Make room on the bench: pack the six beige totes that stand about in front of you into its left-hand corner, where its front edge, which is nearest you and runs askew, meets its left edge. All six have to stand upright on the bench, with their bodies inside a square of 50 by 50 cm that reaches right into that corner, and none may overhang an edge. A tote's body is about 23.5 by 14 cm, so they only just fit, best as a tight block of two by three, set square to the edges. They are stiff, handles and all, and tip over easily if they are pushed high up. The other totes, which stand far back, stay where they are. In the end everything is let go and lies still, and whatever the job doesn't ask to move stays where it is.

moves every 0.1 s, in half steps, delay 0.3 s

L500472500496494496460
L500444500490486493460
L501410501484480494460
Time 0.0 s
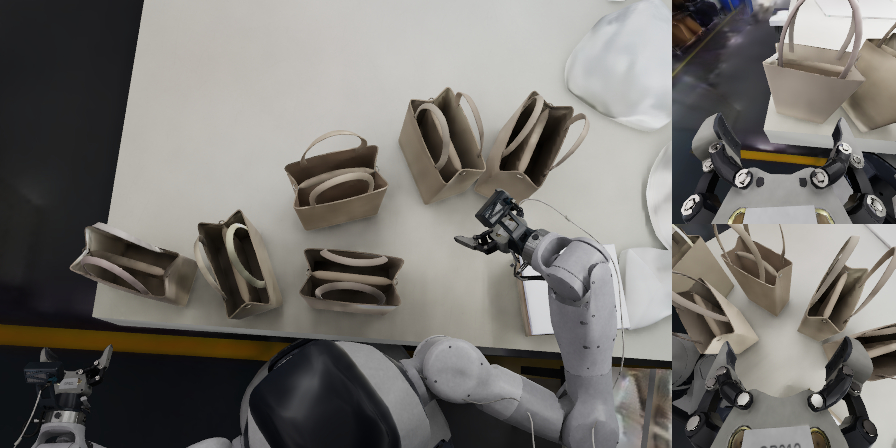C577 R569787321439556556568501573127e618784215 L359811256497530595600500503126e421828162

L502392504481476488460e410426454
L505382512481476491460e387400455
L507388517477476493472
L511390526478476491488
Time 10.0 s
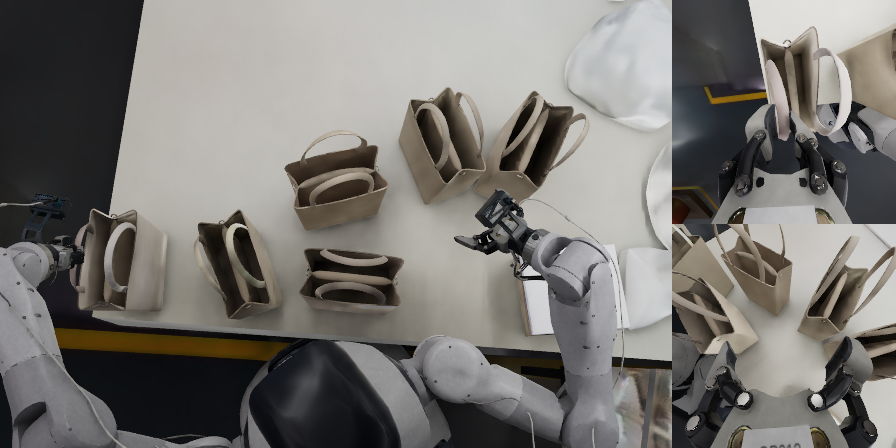C577 R569787321439556556568501573127e618784215 L361791302505595532599501484016e400713218

L495502506
L495500506
L489502501
L494502500
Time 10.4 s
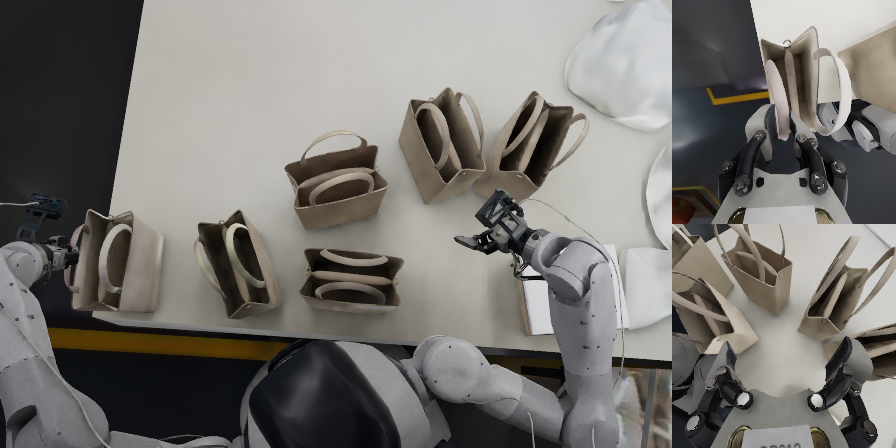C577 R569787321439556556568501573127e618784215 L358792302505595532598501482016e397716217

hold
Le488508495
Le488508495
L503502503
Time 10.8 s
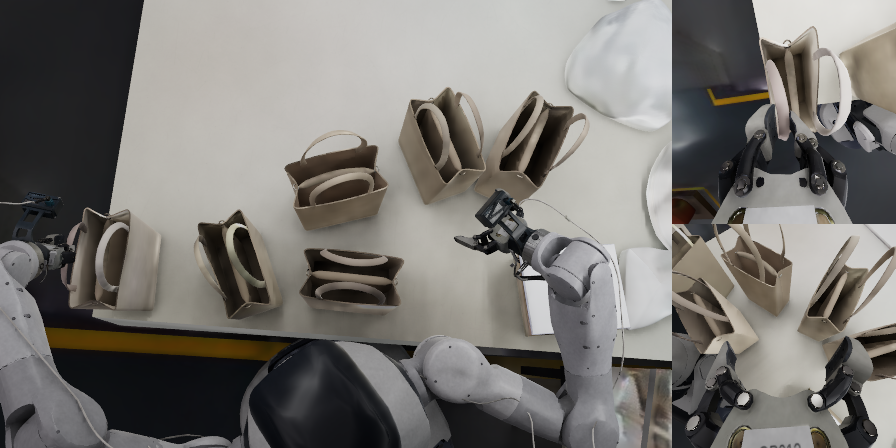C577 R569787321439556556568501573127e618784215 L357792303505595532598501482016e396717218

hold
hold
hold
hold
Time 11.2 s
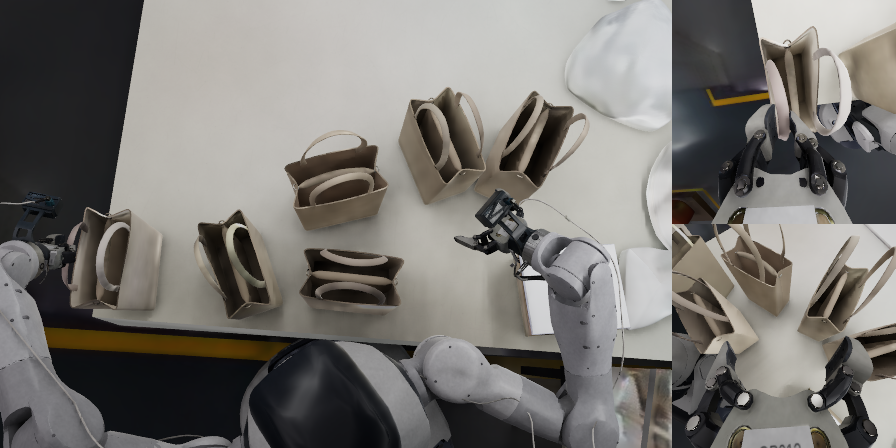C577 R569787321439556556568501573127e618784215 L357792303506594532598500482016e395718217

hold
hold
hold
hold
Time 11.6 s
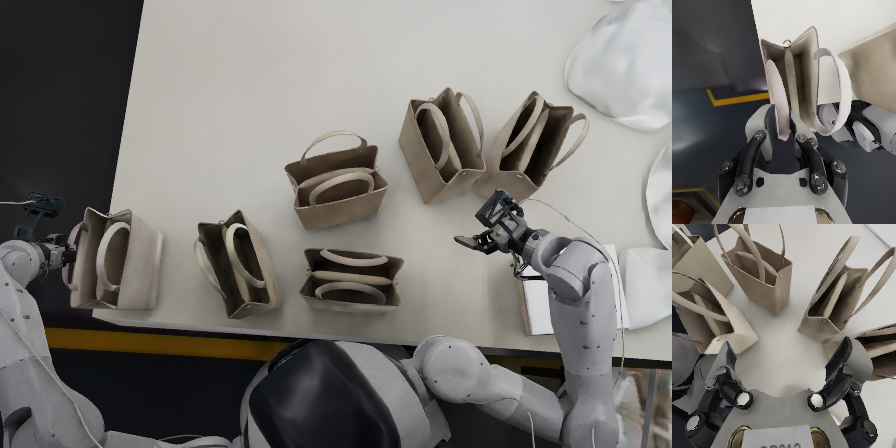C577 R569787321439556556568501573127e618784215 L357792303506595532598500482016e394718217

L502498507500504500490
L505496515500506500490
L505502512
L505510507
L498514493501502499490e482508481
L496514483505500497490e477508466
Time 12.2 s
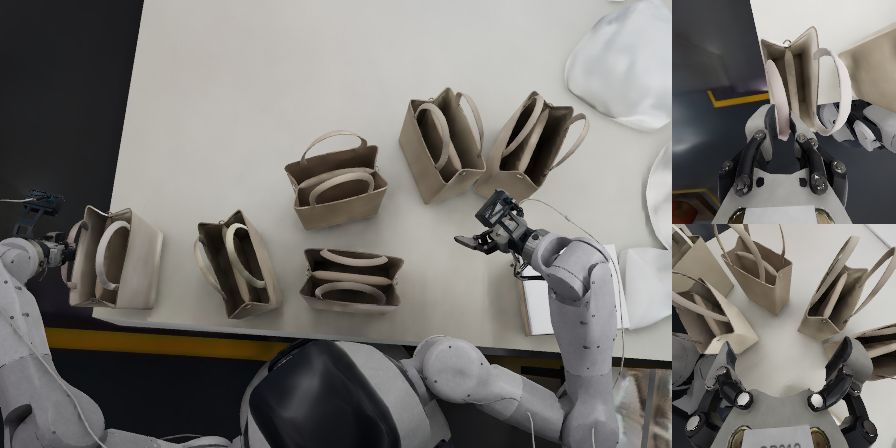C577 R569787321439556556568501573127e618784215 L357792304506595532598500480016e394719218

L501508487505500497526
L508504497500502497526
L505504497499500499522
L501504499500500500505
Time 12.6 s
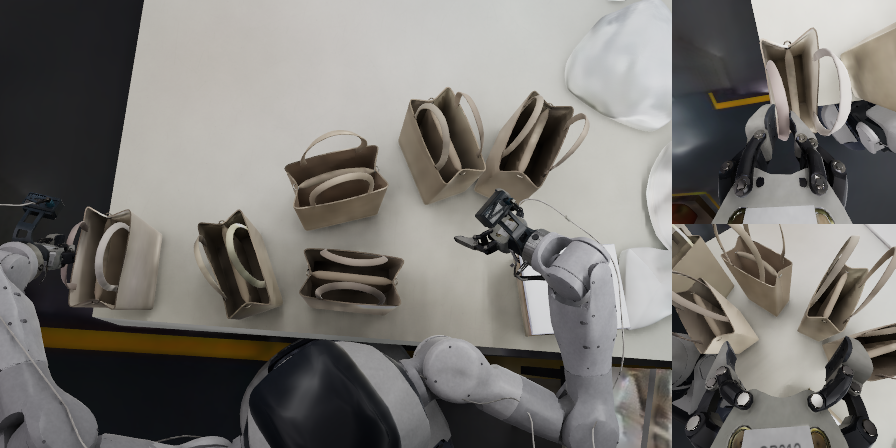C577 R569787321439556556568501573127e618784215 L356794303506594534598501480017e392720215

L503504497
L500504497
hold
L500474497
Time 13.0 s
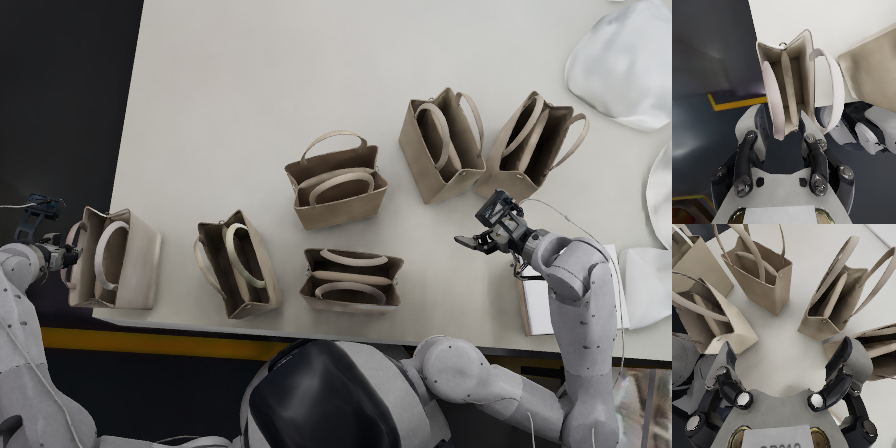C577 R569787321439556556568501573127e618784215 L357794303507593535598500479040e391720215

L500446497
L499418504
L500408506
L499442507
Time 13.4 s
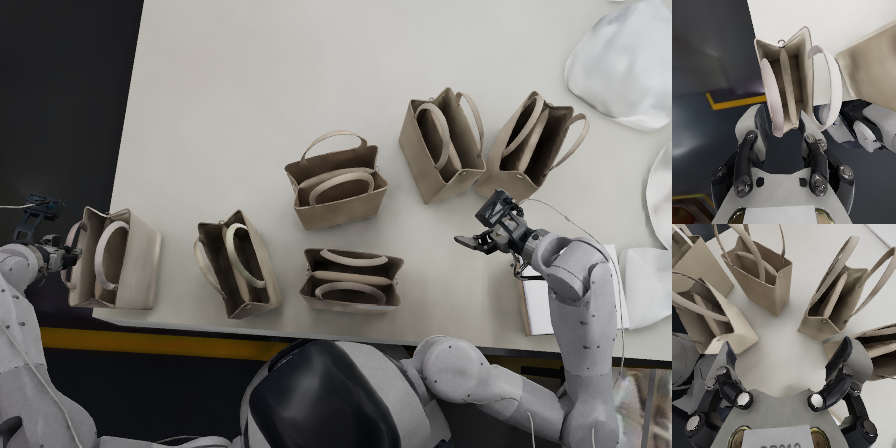C577 R569787321439556556568501573127e618784215 L357791302508594534598499480040e392719214

L499478507e494504497
Le493506496
hold
hold
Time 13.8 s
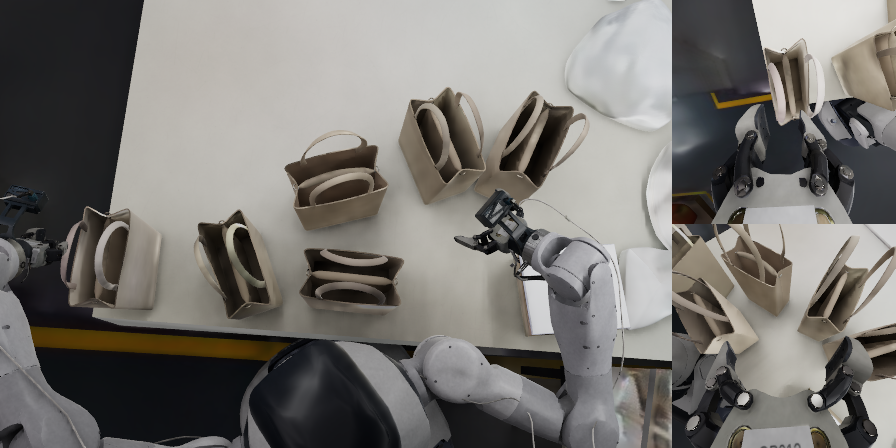C577 R569787321439556556568501573127e618784215 L357778303507594535598500480040e393717214

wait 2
L509498505e501498501
L531490520505498494500e506494500
L563478540512498489500e513486498
L594466557516496488500e520480496
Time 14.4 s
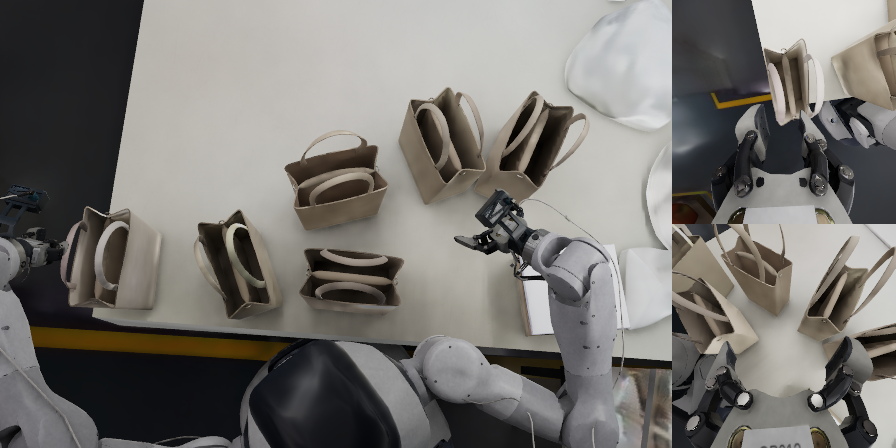C577 R569787321439556556568501573127e618784215 L357778303507593535598500479040e393718214

L623456567519494485500e527474494
L646450568522494482500e534468492
L659450562520492480500e539466489
L666454549517488481500e542464486
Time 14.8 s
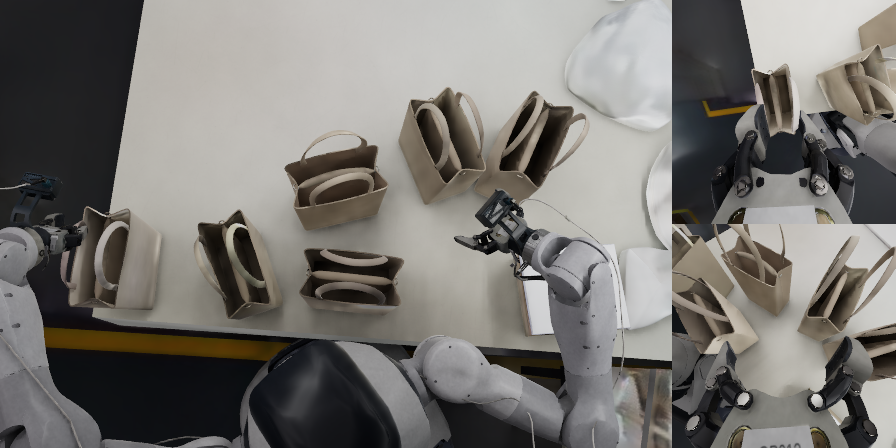C577 R569787321439556556568501573127e618784215 L371774312513589543598493484040e396715213

L671462534515488484500e547464483
L665474516509486487500e550464480
L654488498505482491500e554464479
L638504481501480499500e555466474
